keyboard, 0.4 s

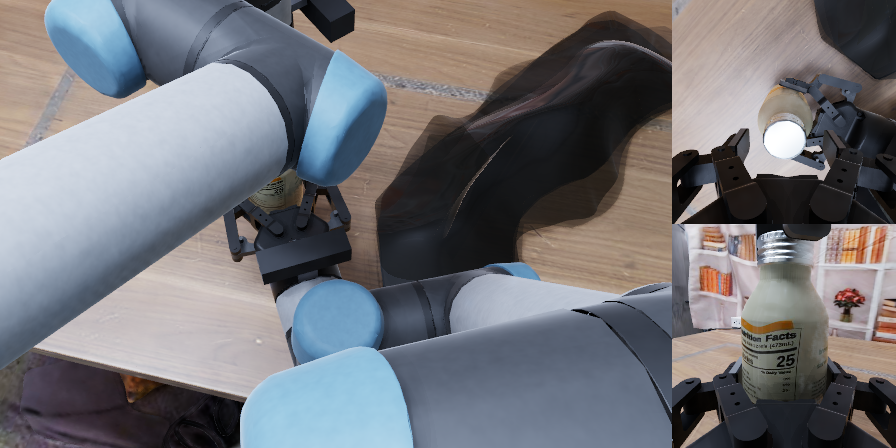R -75 711 455, -30 -1 95, 95 0 30, 63. L -73 608 445, 0 100 0, 58 0 -82, 65. Camera 794, 0 88 48, 100 0 0

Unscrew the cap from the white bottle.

R> x23 L> r1 w2 x33
